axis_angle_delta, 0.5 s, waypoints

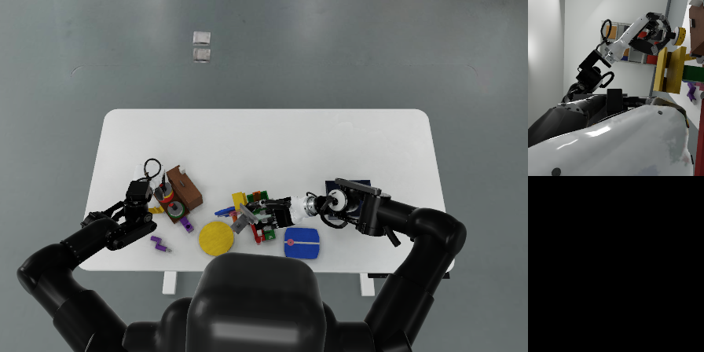R 356 10 224, 16 98 10, 12 8 -99, 15, tips -19 118 200, -20 161 220, -32 110 174, -53 115 167, -72 125 156. L 463 281 118, 1 -23 -97, 100 7 -1, 14, tips 30 117 189, 33 168 199, 39 126 149, 60 131 142, 82 135 135. Camera 15 -40 1221, 40 1 -92, -2 -100 -2

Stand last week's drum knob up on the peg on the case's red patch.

right position: 0.0 0.0 0.0; rotation: -0.92 -0.11 0.37 0.1; gripper: 0.0; thumb: 0.0 0.0 0.0; index: 0.0 0.0 0.0; middle: 0.0 0.0 0.0
left position: 1.0 1.4 -1.7; rotation: -0.10 0.01 1.00 5.7; gripper: 0.0; thumb: 0.0 0.0 0.0; index: 0.0 0.0 0.0
